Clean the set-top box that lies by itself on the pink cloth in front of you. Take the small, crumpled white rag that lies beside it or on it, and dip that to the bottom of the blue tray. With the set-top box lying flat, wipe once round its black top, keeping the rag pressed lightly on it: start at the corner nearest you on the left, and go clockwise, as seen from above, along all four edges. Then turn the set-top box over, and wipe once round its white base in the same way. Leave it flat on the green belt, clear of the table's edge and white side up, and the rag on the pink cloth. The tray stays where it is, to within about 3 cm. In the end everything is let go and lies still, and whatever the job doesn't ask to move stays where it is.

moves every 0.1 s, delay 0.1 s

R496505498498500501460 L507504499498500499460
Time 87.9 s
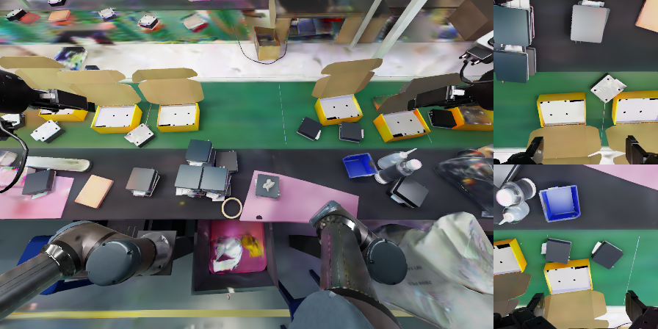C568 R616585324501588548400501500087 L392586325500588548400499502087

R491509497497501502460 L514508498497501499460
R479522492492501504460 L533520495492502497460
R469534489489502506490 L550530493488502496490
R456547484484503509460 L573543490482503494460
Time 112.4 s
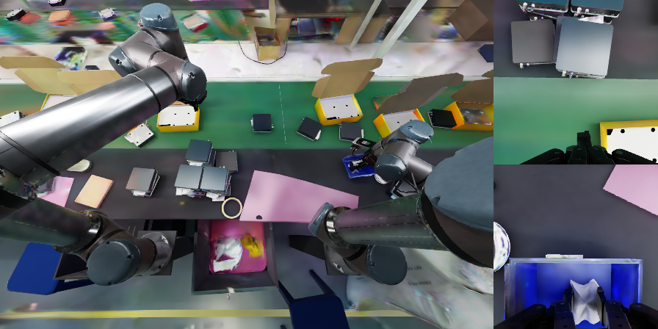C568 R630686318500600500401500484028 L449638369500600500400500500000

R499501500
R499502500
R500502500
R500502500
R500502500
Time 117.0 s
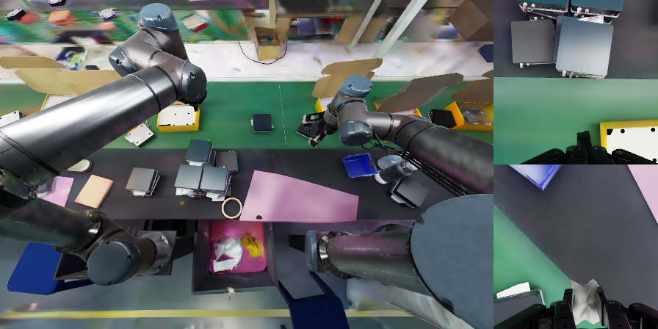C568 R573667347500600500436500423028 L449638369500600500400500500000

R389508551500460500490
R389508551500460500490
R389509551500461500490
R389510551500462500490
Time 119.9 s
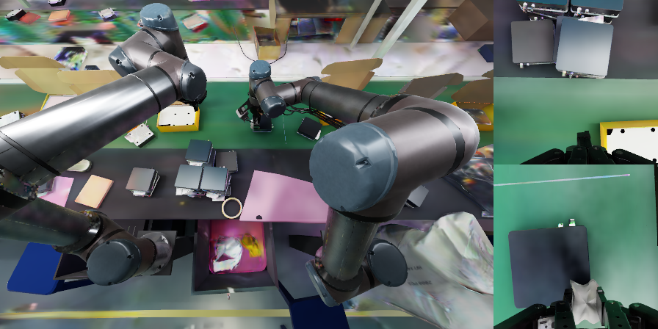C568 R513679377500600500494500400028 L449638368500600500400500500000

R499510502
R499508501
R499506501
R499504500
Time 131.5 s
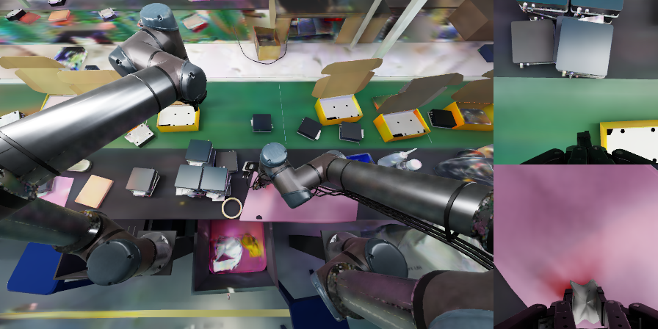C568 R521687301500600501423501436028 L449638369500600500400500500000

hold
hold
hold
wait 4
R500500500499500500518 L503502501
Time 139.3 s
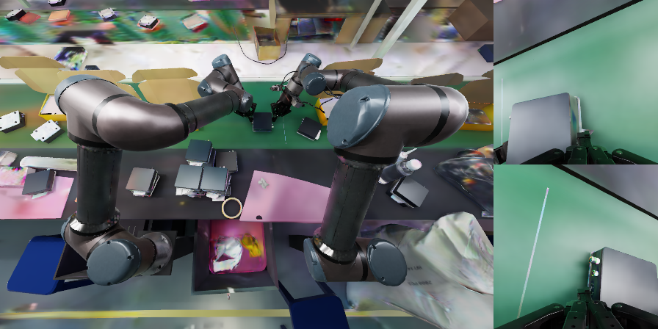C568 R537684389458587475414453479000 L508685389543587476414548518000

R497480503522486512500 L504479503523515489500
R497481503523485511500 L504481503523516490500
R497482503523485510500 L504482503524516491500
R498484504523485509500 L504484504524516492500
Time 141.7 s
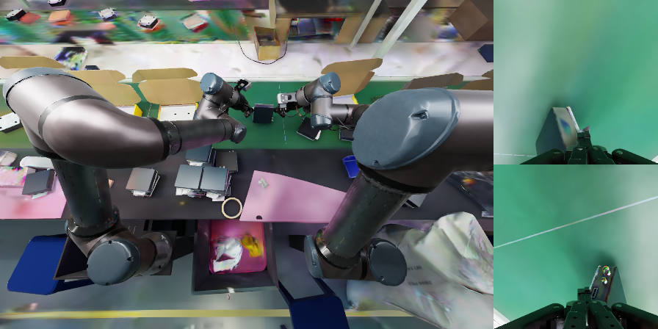C568 R538673396450580532466516407000 L509673396550581532467484593000

R496497503521488490500 L504496504521513510500
R496497502517491492500 L503497503517510508500
R496498501512493494500 L503497502512507505500
R496499500507496497500 L503497501507504503500
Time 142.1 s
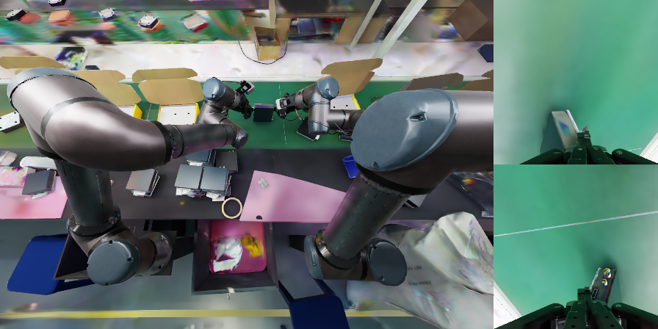C568 R538672397453579541476533409000 L509673397547579540477467592000

R496499499503498499500 L504497500504502501500
R496499499 L504497499
R497499499 L504497499
R496500499 L504497499
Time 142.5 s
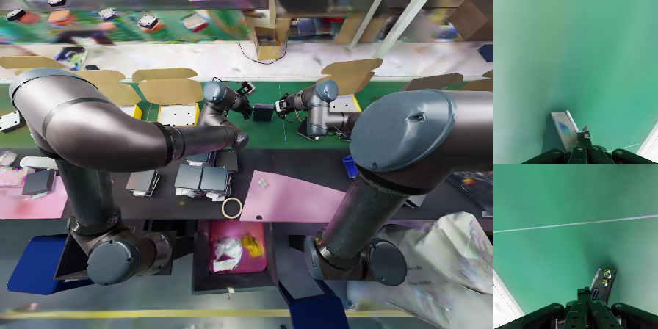C568 R538672397454578542477535409000 L509673397546578541479464591000

R496499499 L504497499
R496499499 L504497499
R496499499 L504497499
R496499499 L504497499
R496499499 L504497499
R497502496 L504500496
R497505493 L503502493
R497506487 L503504488
R497507483 L503504483
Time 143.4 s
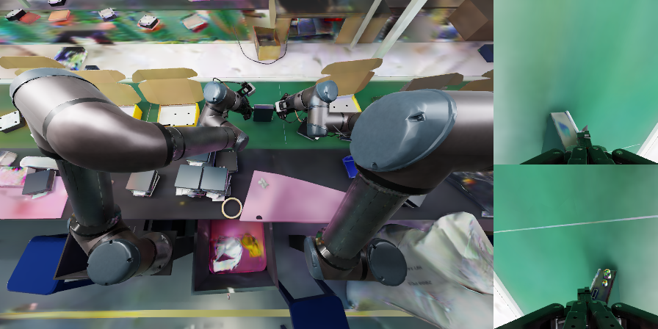C568 R537673396454578542477535409000 L509674396546578541479464591000

R497505485 L503502485
R497503483 L503501483
R497502481 L503501481
R497501484 L503500485
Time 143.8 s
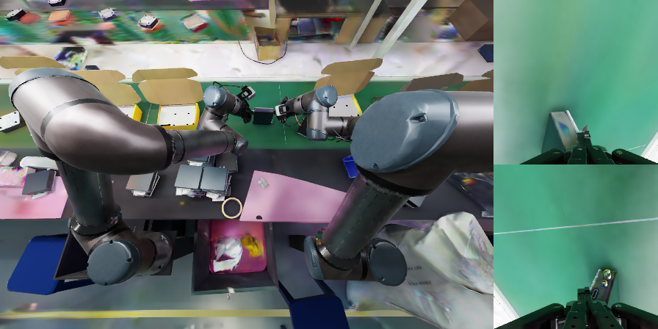C568 R537675392454578542477535409000 L508675392546578541479464591000

R497502482 L503501483
R497503481 L503502481
R498503484 L503501484
R498504482499499500500 L503503482498501499500
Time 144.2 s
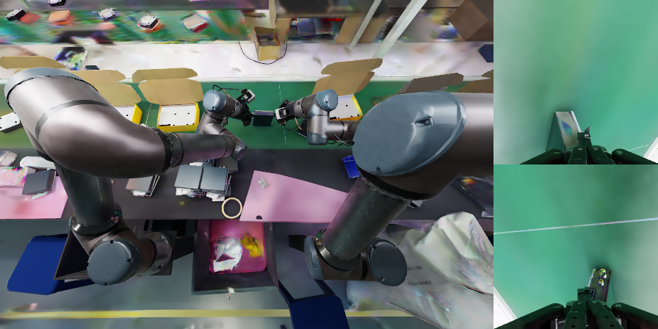C568 R537675388454578542477535409000 L508676388546578542479464591000

R498505481497499500500 L503504480496501499500
R499505483496499500500 L504503481496501499500
R499506481494499500500 L504506476493501499500
R499508480492499500500 L504508475491501499500
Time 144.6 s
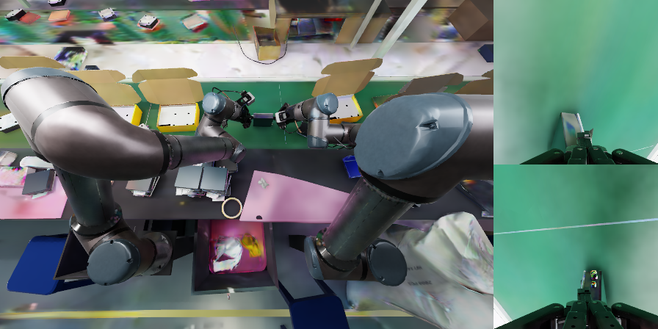C568 R537677384453579540478534408000 L508676385547579540479466592000

R499508482492500500500 L504508478491501500500
R498509481490500500500 L504510478489501500500
R498509482490500500500 L504512476487500500500
R498509483490500500500 L504512476487500499500
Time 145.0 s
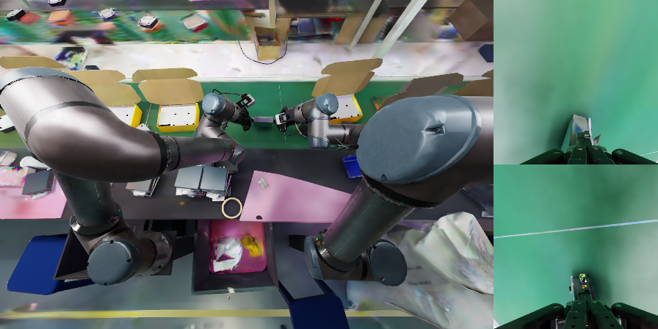C568 R537679380454582534478527406000 L508678381547581535479472594000

R498510484490500500500 L503512479488500499500
R498510486491500500500 L503512482490501499500
R498510487491500500500 L503513482489500499500
R499508489493500500500 L504514479487501499500
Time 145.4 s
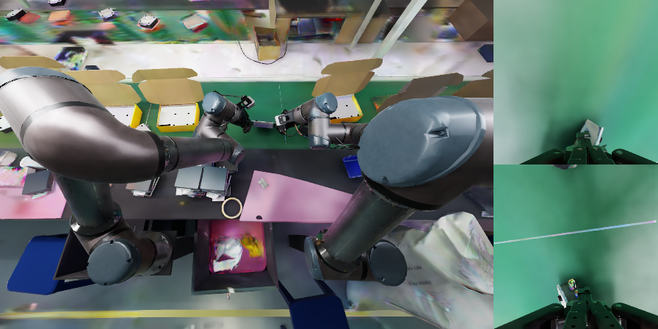C568 R537682376454584527478519404000 L508680378546583530479477595000

R498506491494500500500 L504512483489500499500
R497506493495499501500 L503510487491500500500
R497505494495499501500 L503508491493500500500
R497505494495499501500 L502507493495500499500
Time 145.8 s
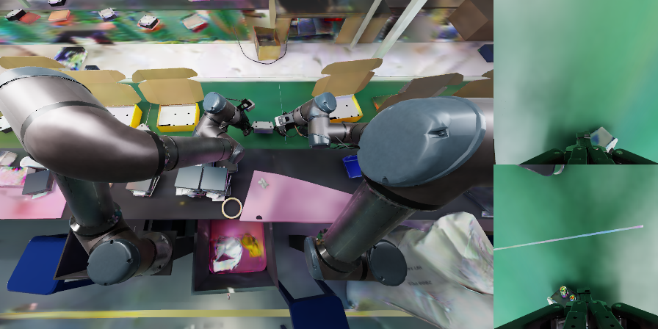C568 R537684374454586523478514404000 L508683374546586522479486597000

R498505494495499501500 L502506494495500499500
R498505495496500501500 L502506495496500499500
R498504496496500501500 L502505495496500499500
R498504496497500501500 L502504496497500499500
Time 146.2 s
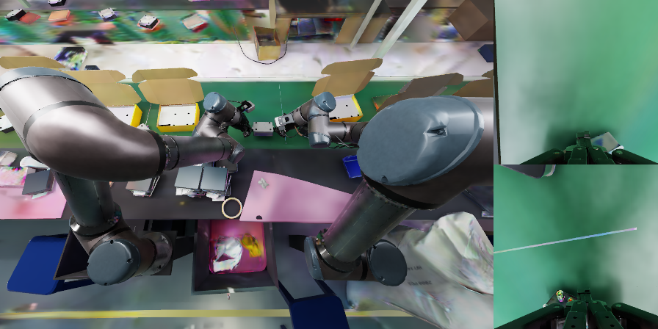C568 R537685372454586520478510403000 L508685372546586519479490597000

R498503497 L502503497497501500500
R498503498 L502503498
R498502498498500500500 L502503498
R498502498 L502503498498500500500
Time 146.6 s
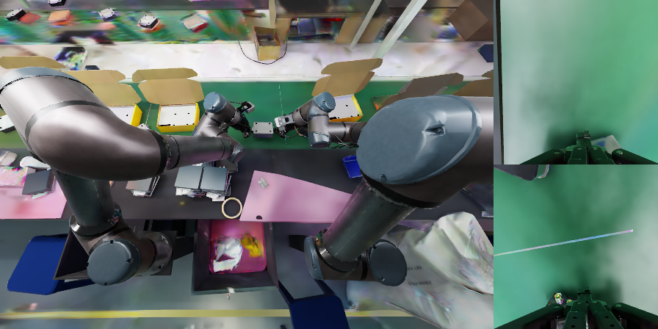C568 R537686371454587518478508403000 L508686371546587517479492598000

R498502498 L501503498
R498503498498499500500 L501503499
R498503498 L501503499498500499500
R498503498 L502504499
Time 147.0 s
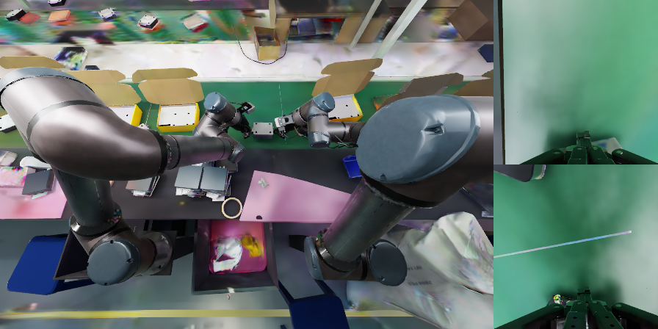C568 R537687371454587517478507403000 L508687371546587516479493598000

R498503498498499501500 L502504498
R498503498 L502503499498500499500
R498503498 L502503499
R498502499498500501500 L502503499498500500500
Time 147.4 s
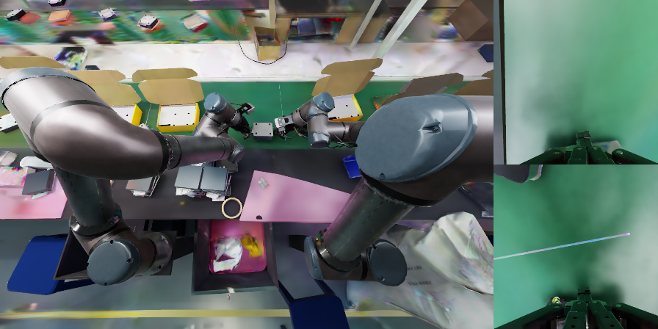C568 R537688370454587515478505403000 L508688370547587515479494598000

R498501499 L502502499
hold
hold
hold
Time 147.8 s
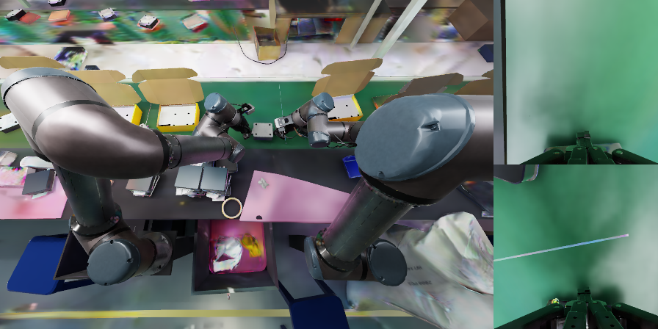C568 R537688370454587514478504403000 L508688370546588514479495598000

hold
hold
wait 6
R503499501500500500540 L496499501
R509499501500500500540 L490499501
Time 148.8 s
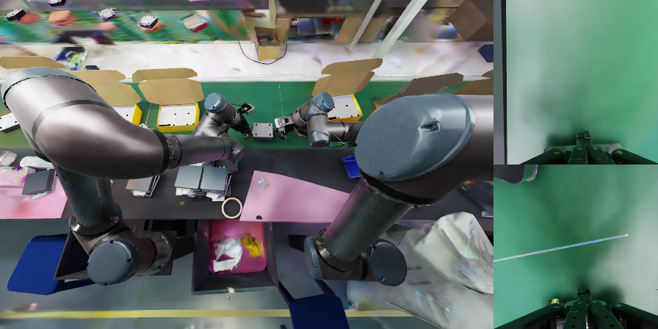C568 R537688370453587514478504403000 L508688370546588514479496598000

R513493501500500500540 L484489501
R517486501500500500540 L478479501
R515469499500500500538 L473454501
R512455497500501500522 L470433501
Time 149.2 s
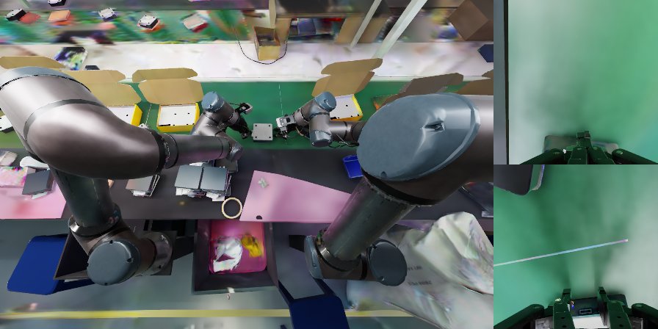C568 R540687370453587514478504403040 L505685370547588513480496598000

R504454485499504497513 L461416499498494501500
R498457475497508495513 L452405497496489502500
R491470456494513491500 L439409493492478505500
R484482439492518488500 L428416489489469507500
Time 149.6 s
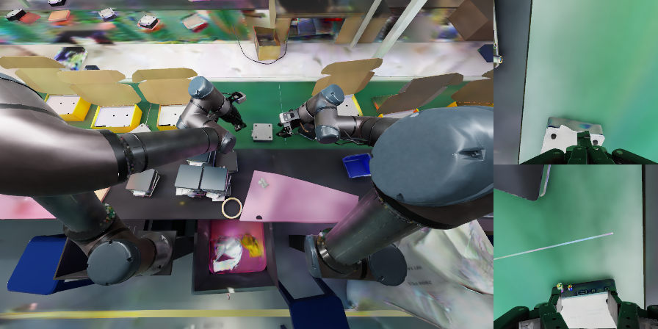C568 R540676366456589514474503403054 L495665370545588514474498597000

R480490427490522486500 L419425486487461509500
R477495419489525484500 L414431484485455510500
R476497415489526483500 L411435483484451511500
R475499413488527483500 L410437482483449512500
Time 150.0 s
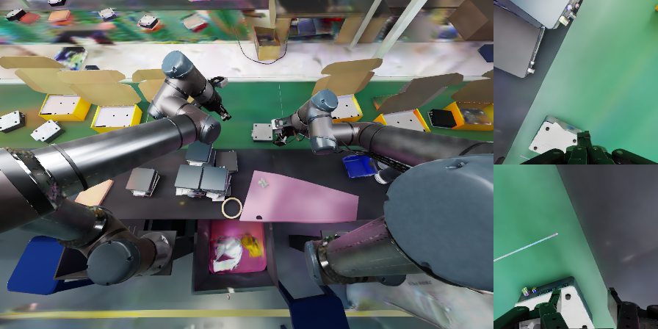C568 R535674349470594513457498410054 L476648366533593516445505583000

R475499411488527482500 L410436482483448512500
R475500410488527482500 L410436482483448512500
R475502411489526483500 L410436481483449512500
R476504411489525483500 L410436481483449512500
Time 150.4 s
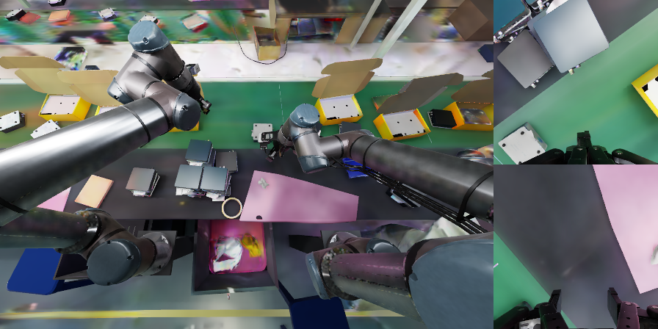C568 R528674327486599507438497422054 L455633362516598513415508551000

R478513418491521486500 L416441482484453511500
R481523424493517489500 L423445483486457510500
R486526440496511493500 L438456486489466508500
R490527454498507496500 L452465489492474506500
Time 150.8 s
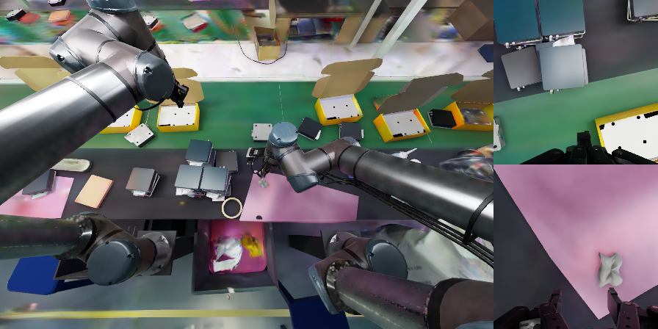C568 R523678308498600501425499434054 L436620358504600503401504515000

R494520471499503498500 L468477493495484504500
R496513483 L480485496497490502500
R498507491 L489491498499495501500
R499503496 L494495500
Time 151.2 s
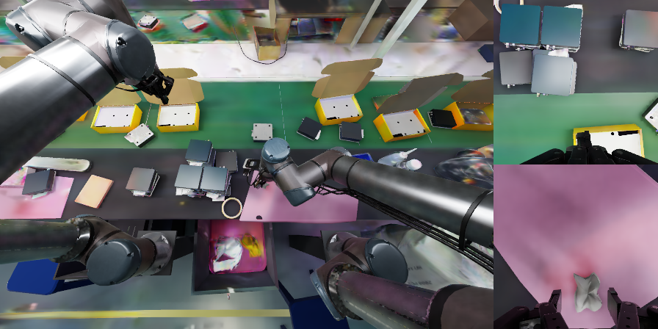C568 R521682301499600500423500436054 L429615357501600499400501502000

R500502498 L497497500
L498498501
L498498501
L499499501
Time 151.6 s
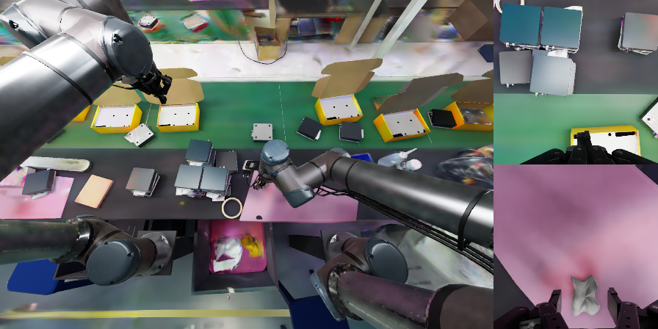C568 R521683300499600500423500436054 L428614357501600500400501501000

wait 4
R499503501500494500500
R498506501500488500500
R497512501500487500500
R497516501500488500500
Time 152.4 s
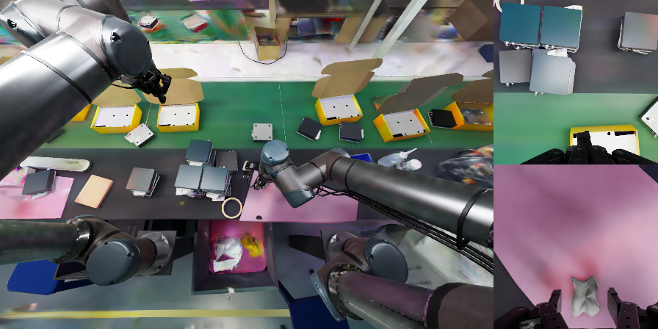C568 R521684301499600500427500432054 L428614357501600500400501501000

R498514500500491500500
R499511500500495500500
R499506500
R500503500
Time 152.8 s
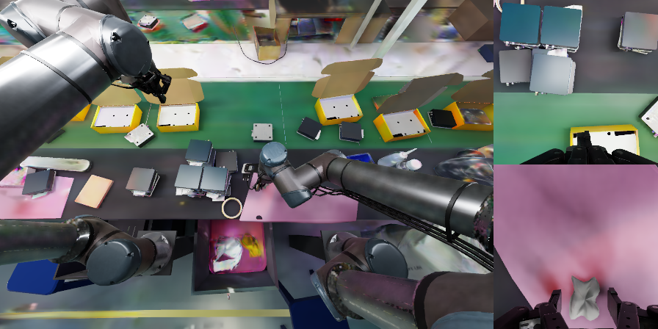C568 R521687301499600500432500427054 L428614357501600500400501501000

hold
hold
hold
R500501499
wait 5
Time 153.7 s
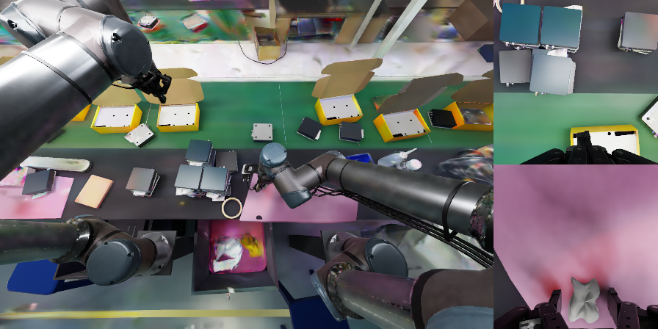C568 R521688301499600500432500427054 L428614357501600500400501501000

R500500500500500500460
R500500500500500500460
R500500500500500500460
hold
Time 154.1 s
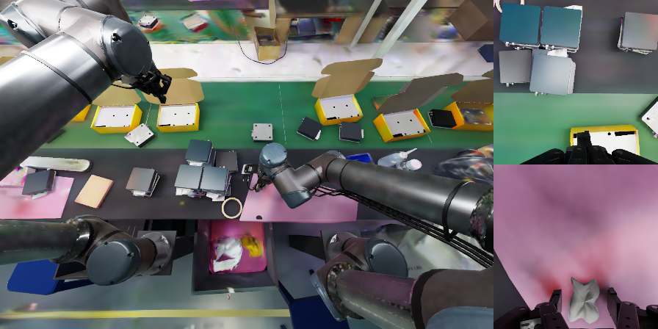C568 R521688300499600500432500427037 L428614357501600500400501501000

R500500500500500500463
R500500500500500500469
R500500500500500500469
R500500500500500500469
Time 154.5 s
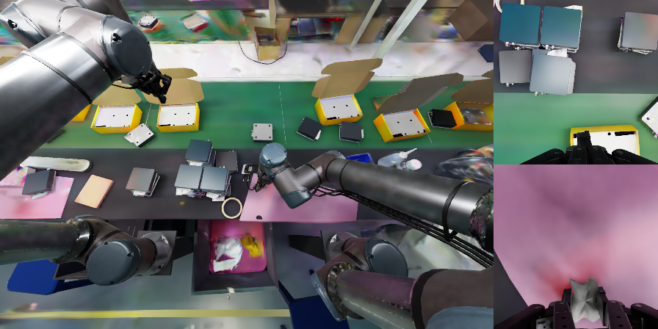C568 R521688300499600500432500427031 L428614357501600500400501501000

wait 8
R500492500
R500485500
R500470507500498499490
R498457514500495500490
R496460534500489500490
R494466552500483500490
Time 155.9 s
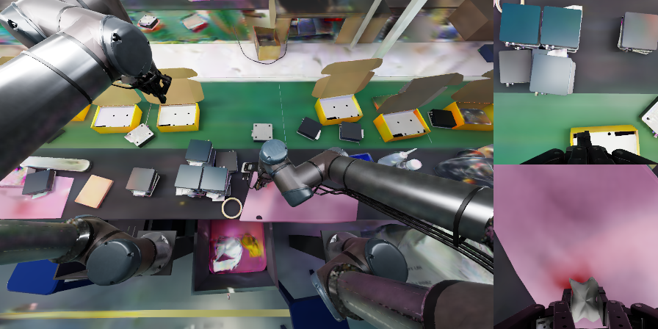C568 R520681302500600500434500425031 L428614357501600500400501501000

R491476570500477500490
R490485583500472500490
R489491591500470500490
R489495596500468500490
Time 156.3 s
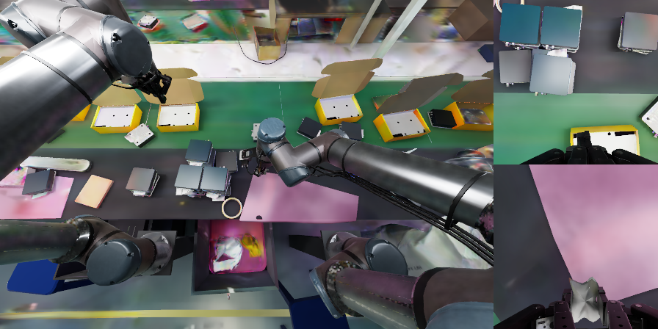C568 R518675319500600500450500413031 L428614357501600500400501501000

R489497598500468500490
R489498599501467500490
R489503595501471500490
R489508591500476500490
